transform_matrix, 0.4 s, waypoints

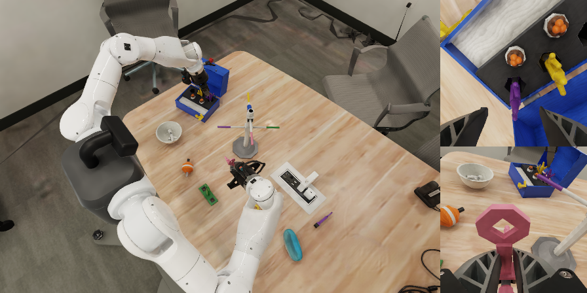R 377 -100 188, 13 83 -55, 97 0 23, 12. L 557 339 139, 24 -9 -97, 36 93 0, 49. Camera 44 -447 1146, 31 41 -86, 79 -61 0
right matrix: -0.191 0.973 0.132 0.377 0.563 -0.001 0.826 -0.100 0.804 0.232 -0.547 0.188; gripper: 0.012
left matrix: -0.903 0.356 0.242 0.557 0.345 0.935 -0.088 0.339 -0.258 0.004 -0.966 0.139; gripper: 0.049

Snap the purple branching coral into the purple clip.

right matrix: 0.133 0.890 0.437 0.421 0.455 -0.446 0.771 -0.098 0.881 0.097 -0.464 0.218; gripper: 0.000
left matrix: -0.902 0.356 0.242 0.557 0.345 0.934 -0.090 0.339 -0.258 0.003 -0.966 0.139; gripper: 0.050
